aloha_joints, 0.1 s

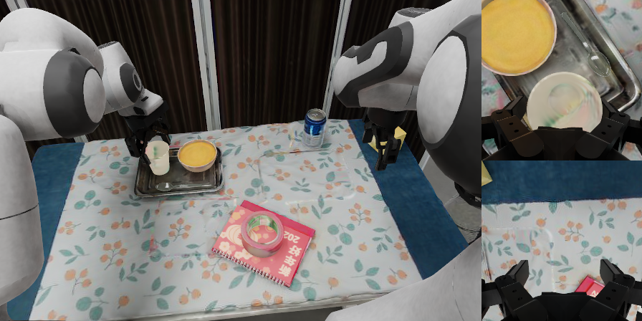R joints 0 -7 -12 -140 -2 133 32, 456 -347 208, 0 0 -100, -100 -4 0, 85. L joints -3 37 3 -98 -18 126 88, 637 202 69, -14 -22 -97, -84 54 0, 85. Camera -125 -39 804, 70 0 -72, -3 -100 -3
[-0.047, 0.647, 0.047, -1.712, -0.309, 2.196, 1.541, 1.00, -0.001, -0.130, -0.207, -2.448, -0.031, 2.319, 0.556, 1.00]

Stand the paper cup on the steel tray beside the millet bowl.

[-0.046, 0.634, 0.047, -1.725, -0.309, 2.195, 1.542, 1.00, -0.001, -0.130, -0.207, -2.448, -0.031, 2.319, 0.556, 1.00]
